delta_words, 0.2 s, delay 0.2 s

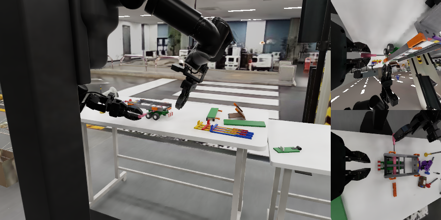R 76 327 1242, -36 91 21, 50 0 86, 20. L -133 359 1183, 95 30 4, 30 -94 -17, 17. Camera 412, 0 27 96, 100 0 0

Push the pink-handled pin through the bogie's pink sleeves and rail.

R right 0 tipaway 0 open 1 L right 6 away 10 tipaway 0 close 17
